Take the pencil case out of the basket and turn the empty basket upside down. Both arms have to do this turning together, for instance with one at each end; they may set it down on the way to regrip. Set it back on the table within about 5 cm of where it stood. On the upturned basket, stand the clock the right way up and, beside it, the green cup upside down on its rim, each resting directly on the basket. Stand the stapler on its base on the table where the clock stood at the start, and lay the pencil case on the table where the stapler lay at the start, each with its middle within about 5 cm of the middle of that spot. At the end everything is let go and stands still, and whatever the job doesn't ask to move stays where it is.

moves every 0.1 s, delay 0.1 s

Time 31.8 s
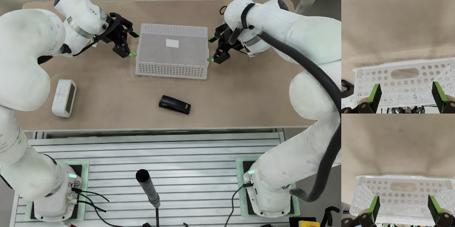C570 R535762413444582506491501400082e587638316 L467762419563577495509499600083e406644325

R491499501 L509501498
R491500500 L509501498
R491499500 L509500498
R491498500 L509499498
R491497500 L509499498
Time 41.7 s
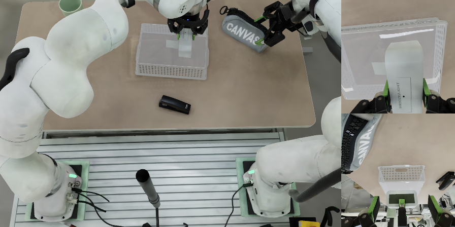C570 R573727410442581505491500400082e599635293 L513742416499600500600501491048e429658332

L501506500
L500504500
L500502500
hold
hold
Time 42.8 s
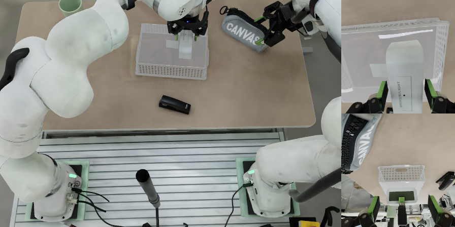C570 R573727410442581505491500400082e599635293 L514744415500600500600500491067e429658332

L500475501500500500507
L498464496500501500508
L497464492500502501500
L497479488500510501500
L498490487500517501500
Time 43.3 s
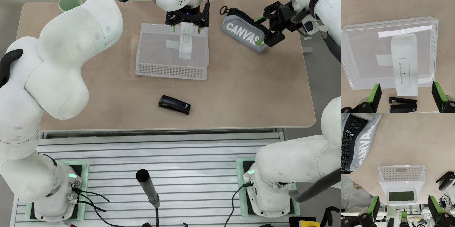C570 R573727410442581505491500400082e599635293 L513730413500600500599500487083e427655329

L496498484500523500500
L494497480500526500500
L493497476500527500500
L493500477500528500500
L493503478500528499500
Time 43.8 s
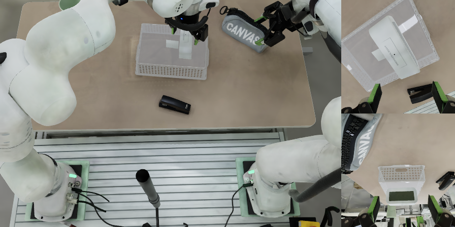C570 R573727410442581505491500400082e599635293 L512727403499600500583500444082e422650324

L493503478500528499500
L494504477500527500500
L494505477500525500500
L493510473501524500500
L490512468501524500500
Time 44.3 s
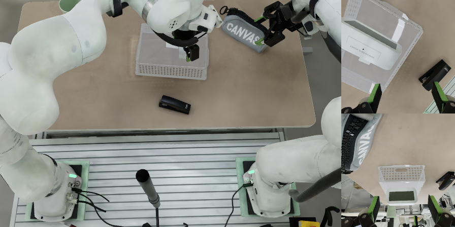C570 R573727410442581505491500400082e599635293 L509730391500600499545500411082e416645317

L490519460501526500500
L490523459500527499500
L489529458500527499500
L489531459500527499500
L492528465500522499500
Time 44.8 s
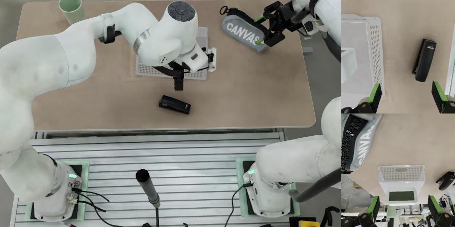C570 R573727410442581505491500400082e599635293 L504741370499600500496500400082e408640308

L494525472500517499500
L495516483500511500500
L497511488500507500500
L499503495500503500500
hold
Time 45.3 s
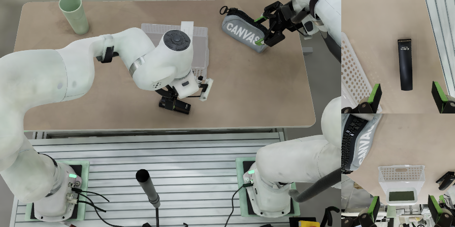C570 R573727410442581505491500400082e599635293 L502751359499600500472500404082e406639305

hold
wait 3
L500514500
L499528500
L501533501500500499486
L501526502501500499486
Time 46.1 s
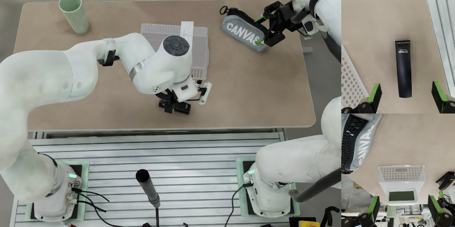C570 R573727410442581505491500400082e599635293 L502758358500600499472499404081e408639306

L500518502501500500480
L500519501501500500489
L502519501500500500489
L501518501
L501510501
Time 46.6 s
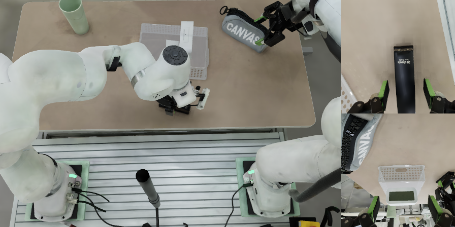C570 R573727410442581505491500400082e599635293 L502768358500600499472499404058e412641309

L501504501
hold
hold
hold
L500500500501501500460
L500499500500501500460
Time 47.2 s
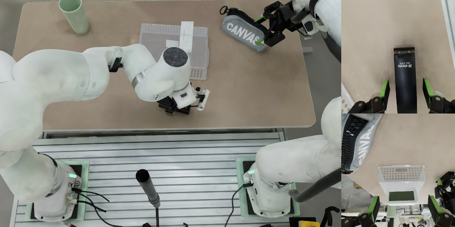C570 R573727410442581505491500400082e599635293 L502770358500600500472500404056e413642310

L500500500500500500460
L499500500500500500460
L500500500500500500464
L500500500500500500471
L500492500500500500471
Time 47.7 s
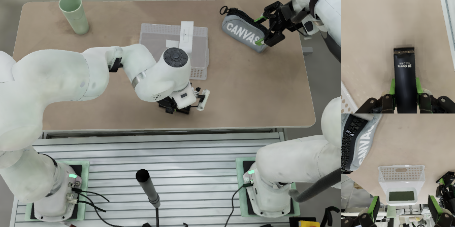C570 R573727410442581505491500400082e599635293 L502770358500600500472500404030e413641310

L500484500500500500471
L500471500
L500465500
L500478500
L500494499
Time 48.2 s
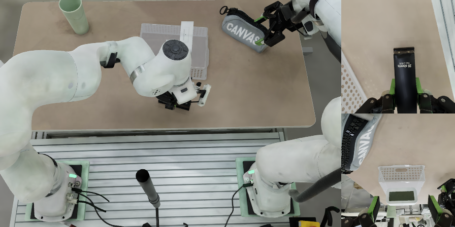C570 R573727410442581505491500400082e599635293 L502759359500600500472500404030e409640307

L501504499
L502501500
L502497500
L501498500
hold
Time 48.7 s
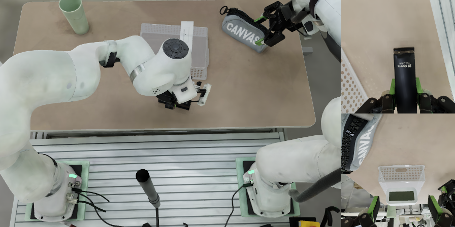C570 R573727410442581505491500400082e599635293 L502759358500600500472500404030e408639306

hold
hold
L490499501
L479499502
L459498504
L449497505
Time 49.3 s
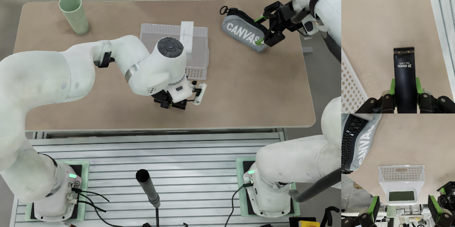C570 R573727410442581505491500400082e599635293 L496758359499600500472499404030e404638304

L439497506
L435498506
L433499506
L433500506
L434500507
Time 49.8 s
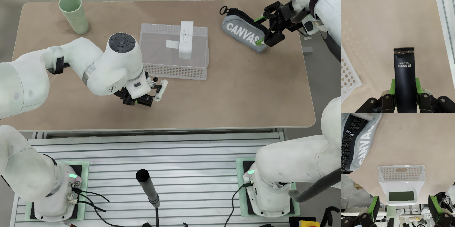C570 R573727410442581505491500400082e599635293 L463757362500600499472499404030e385636291

L433501507
L433502507
L432503506
L432504507
L433504507
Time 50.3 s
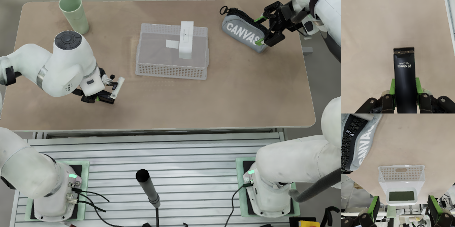C570 R573727410442581505491500400082e599635293 L428758365500600500472500404030e370640275

L439506507e494510474
L444509506e501507480
L460515504
L474518503
L491518502
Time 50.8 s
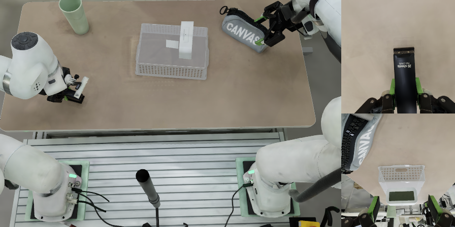C570 R573727410442581505491500400082e599635293 L400762367500600500472500404030e367644265

L496516503
L499511502
L499509501
L499505501
L500505501
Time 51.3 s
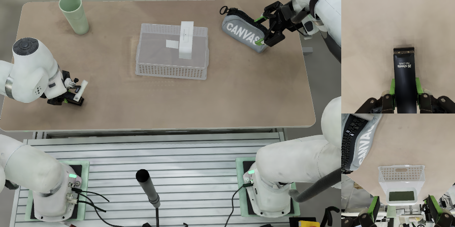C570 R573727410442581505491500400082e599635293 L398768367500600500472500404030e369642269

L500503501
hold
hold
hold
hold
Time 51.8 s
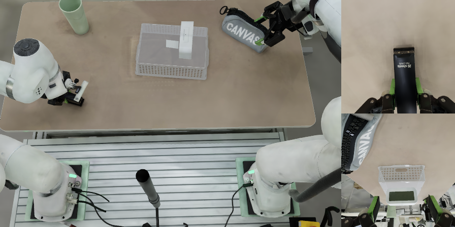C570 R573727410442581505491500400082e599635293 L398769367500600500472500404030e370641270

hold
hold
L500500500500500500528
L500500500500500500528
L500500500500500500528
L500500499500500500520
